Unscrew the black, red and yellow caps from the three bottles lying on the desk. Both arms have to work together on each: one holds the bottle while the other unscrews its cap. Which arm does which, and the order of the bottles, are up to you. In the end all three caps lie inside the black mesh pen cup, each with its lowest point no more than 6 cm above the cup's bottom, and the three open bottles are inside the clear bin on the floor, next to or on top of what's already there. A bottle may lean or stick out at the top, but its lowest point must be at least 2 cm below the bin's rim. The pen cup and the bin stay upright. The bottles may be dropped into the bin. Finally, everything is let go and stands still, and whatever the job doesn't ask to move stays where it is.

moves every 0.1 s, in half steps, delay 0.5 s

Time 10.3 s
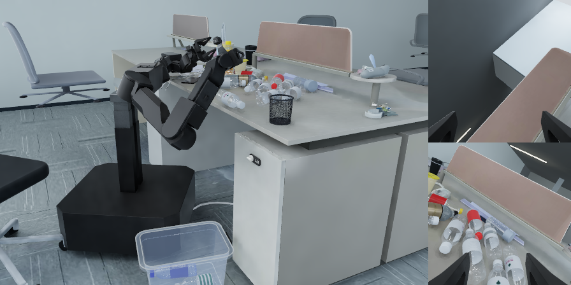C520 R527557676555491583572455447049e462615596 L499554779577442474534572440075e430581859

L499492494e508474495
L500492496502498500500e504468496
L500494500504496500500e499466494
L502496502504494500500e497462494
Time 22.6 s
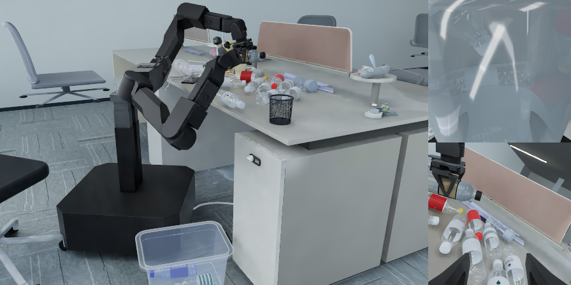C520 R527557676555491583572455447049e462615596 L543573758534594501561477576054e461514799

L516476402517564468490
L515474400515562468490
L513476400515560468490
L512478408513552470490
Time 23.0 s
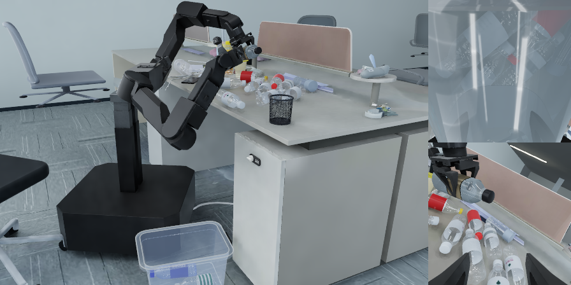C520 R527557676555491583572455447049e462615596 L545566743551585492580456539054e461512795

L509480415511546475490
L509482431508536479490e530514483
L508486443504526483490e529514487
L508490459503520488490
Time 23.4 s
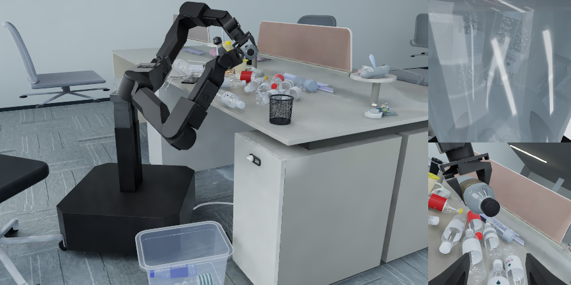C520 R527557676555491583572455447049e462615596 L549562722563572472572432487054e466513790

L505490471503512494490
L504490479502504496490
L505492487
L503496492
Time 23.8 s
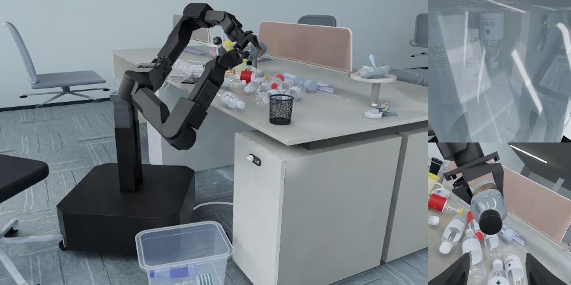C520 R527557676555491583572455447049e462615596 L550560709564565459554424464054e470515786

L503496492
L503496492
L503496492
L503496492
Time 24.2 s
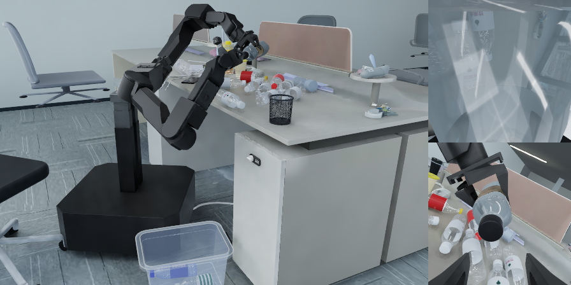C520 R527557676555491583572455447049e462615596 L550560707563564457550423460054e472516785

L501496494
L502498498
hold
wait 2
R503502506
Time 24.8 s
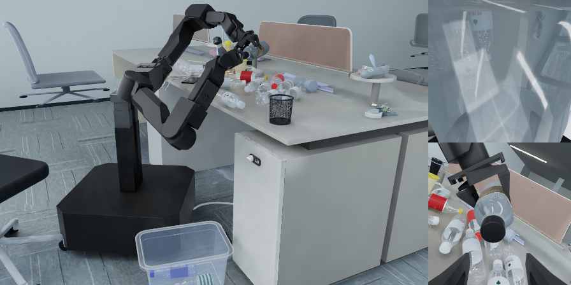C520 R527557676555491583572455447049e462615596 L550559706564564457550423460054e472516785

R505504512
R515506527
R520508540
R525502548498496500500
R529498547
R528496537
R523500532
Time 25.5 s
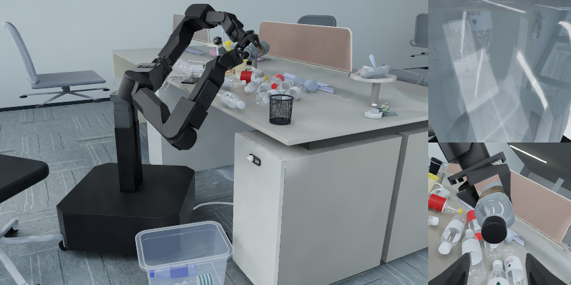C520 R528558677555491583572455447049e464615597 L550559706564564457550423461054e472516785

R518500518
R513498513
R509500505
R506502501
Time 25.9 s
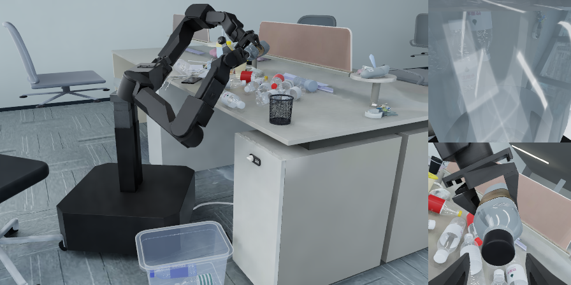C520 R533558687554491584573454449049e471615603 L550559706564564457550423461055e472516785

R504502500
R504502500
R504502500500500502491
R504502500500500502491
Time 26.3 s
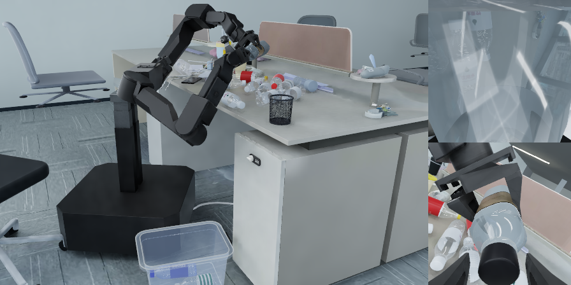C520 R535558689554491584573454449049e474615605 L550559706564564457550423461055e472516785

R504502500500502500482
R500500502500500500482
R498500502500500500482
R498500502500500500482
R498500502500500500491
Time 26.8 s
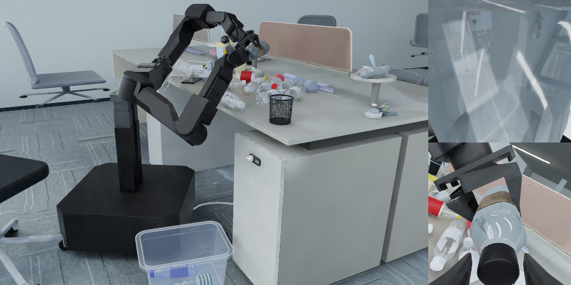C520 R535558689554492584573454449043e474615606 L550559706564564457550423461055e472516785

R498500502500500500491
R498500502500500500491
hold
hold
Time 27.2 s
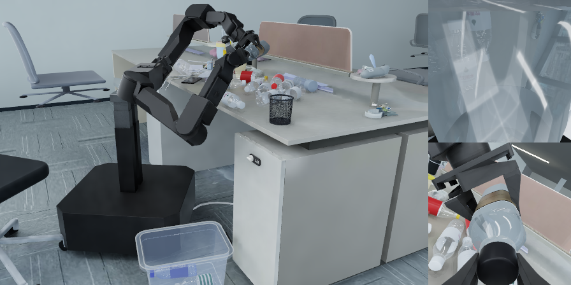C520 R536558689554492584573454448032e474615606 L550559706564563457550423461055e472516785

hold
R500500500490500485490
R500500500481502472490
R500498498466504449490
R500500496454508428490 L498500496
R497498492447508421490 L495498494
R495496492443508414490 L493498495
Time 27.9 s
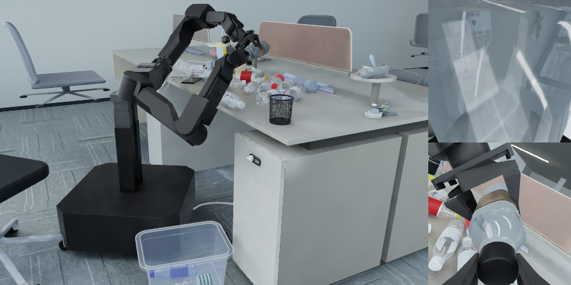C520 R536558690554492583570450449032e475614606 L551559706564564457550423460055e472516785

R491496493442508412490 L493498495
R487500495442508412490 L491502493
R485506494438510412490 L491504495
R483508492439510414490 L491504495
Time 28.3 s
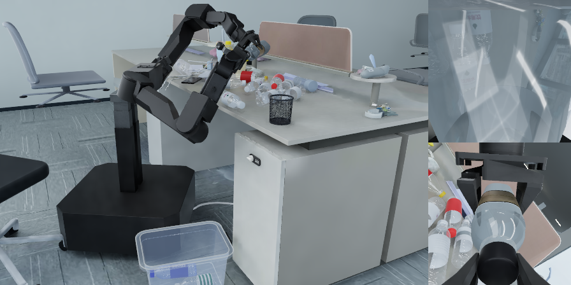C520 R537558690554491583539414466032e475612605 L551559707565563458550423461055e472516785

R487506493438508412490 L491504495
R492506497438508412490 L492504497
R496506496445510419490 L494506499
R497506492448510425490 L496506500
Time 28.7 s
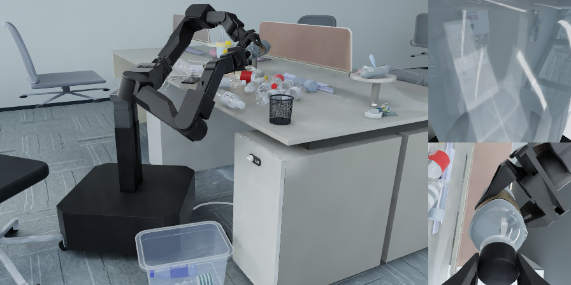C520 R537557689554490583463408514032e472607602 L552558706565563457550422462054e473516785

R494504485453508435490 L498506500
R492502479462506444490
R489500473471506455490
R484498465478506468490 L504498504
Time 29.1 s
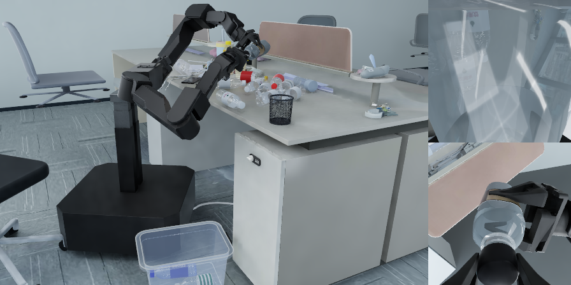C520 R535557688555490583422458546032e467602596 L551558706565563457550422461054e472516785

R486498465486506479490 L506496503
R488496467493504489490 L507498505
R493496477497504494490 L504500504
R500496480 L504498504
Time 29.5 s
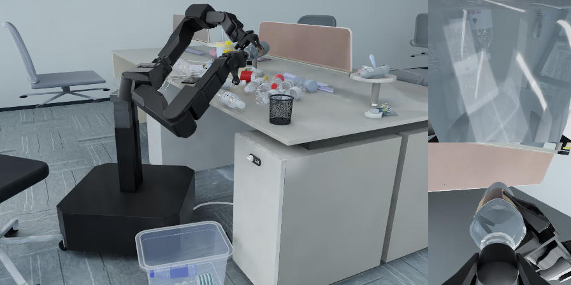C520 R534558687554491584417515554032e464598594 L550559705563564456550423460054e472516785

R499496486 L502498502
R499496486 L502498504
R499496486
R499494486
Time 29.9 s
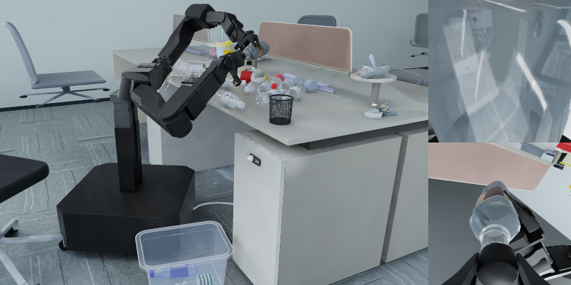C520 R531559684553492585421531552032e460597591 L550559705563564456550423460054e472516784

R499496490
R499498494
hold
hold
hold
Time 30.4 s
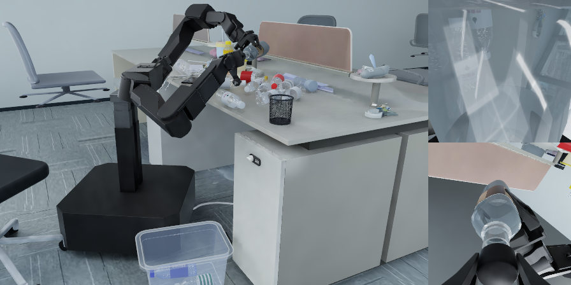C520 R531558683554491584421532553032e460597591 L550559705564564456550423460054e472516784

hold
hold
R503504490496498498490
R504508481492494497490
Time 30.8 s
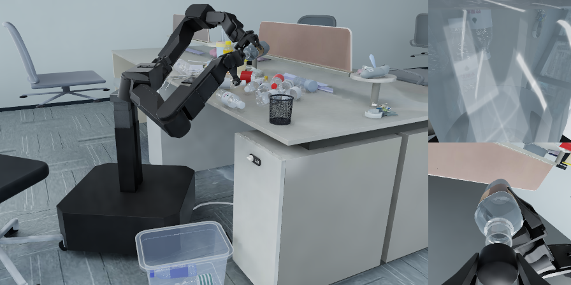C520 R531558682554491584422532554032e459597590 L550559705564564456550423460054e472516784

R515512450486490498490
R522518425480488498490
R540520399476488505490
R545528395473482511490
R560528403478490524490
R566522419482496534490
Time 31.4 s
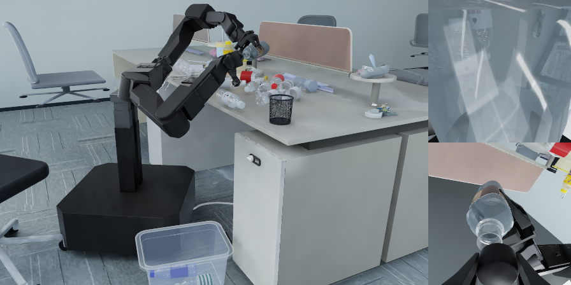C520 R528560682548495588419537546032e458596590 L550559705564564456550423460054e472516784

R562526439480502542490
R567524445485512552490
R566526439484528558490
R574526438484540562490
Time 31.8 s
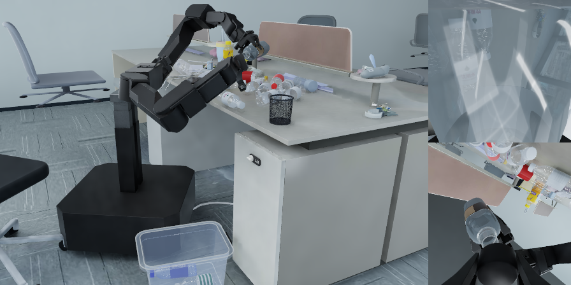C520 R531567662531518593411540522032e457587590 L550559705564564456550423460054e472516784

R565516447490546559490
R570510454492554555490
R556502460491554545490
R554498464488556539490
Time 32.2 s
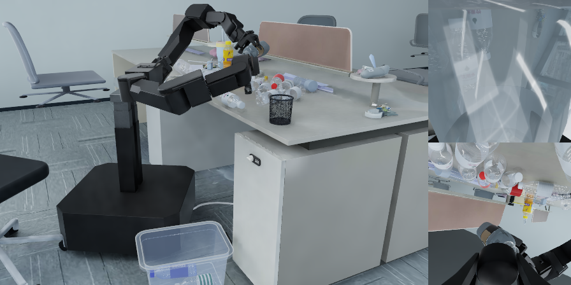C520 R539570651525535590403513522032e461574593 L550559705564564456550423460054e472516784

R545502465484556536490
R541506471481554530490
R531506475479552526490
R526508477474550525490e512440541
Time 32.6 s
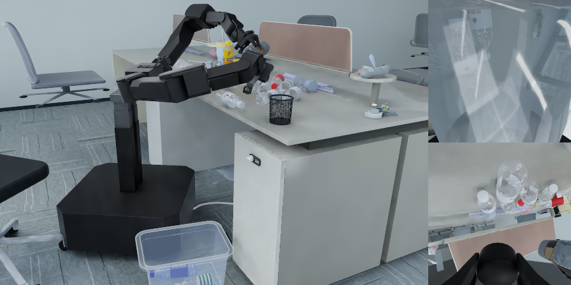C520 R553575636538556574425472560032e461564597 L550559705564564456550423460054e472516784

R520506478472546523490e517440548
R515508472469544525490
R510508477472540523490
R508504477476536519490
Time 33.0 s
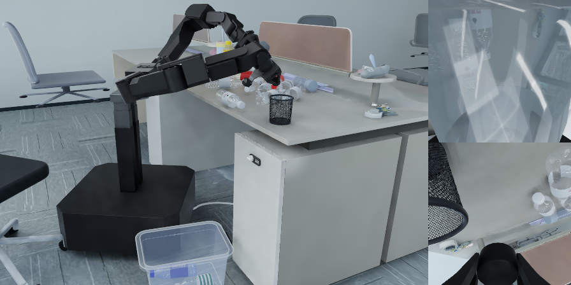C520 R562577623550574545470466589032e461555600 L550559705564564456550423460054e472516784

R504494477479528514490
R504490479483524510490
R505490489489516507490
R504490496492510505490
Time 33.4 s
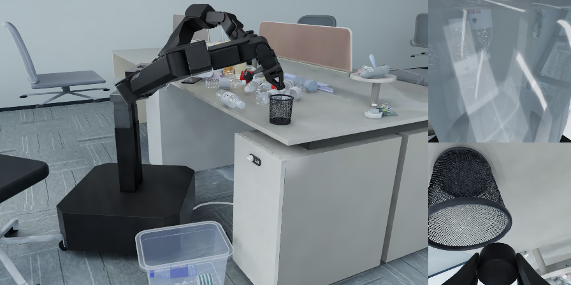C520 R564580616545589512508482598032e463547608 L550559705564564456550423460054e472516784

R506488497494506501490
R504488502
R505488506
R505490506
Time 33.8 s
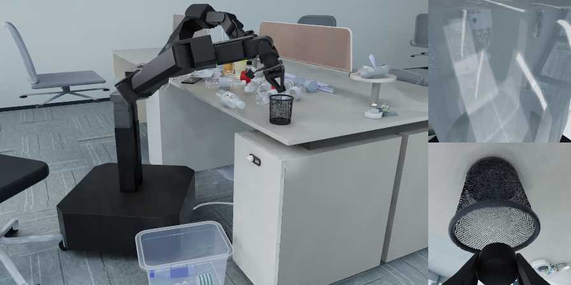C520 R563581611537593496525494597032e467543613 L550559705564564456550423460054e472516784

R505490506
R505490508
R505492506
R502496502
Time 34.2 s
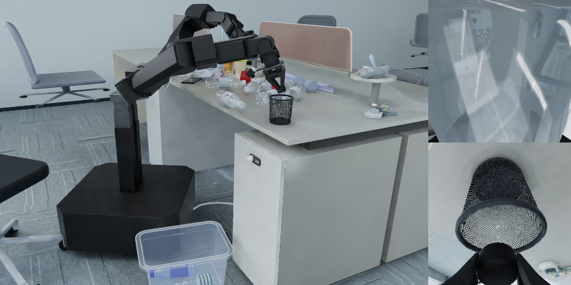C520 R563581610536593494528496596032e468542615 L550559705564564456550423460054e472516784

hold
hold
hold
hold
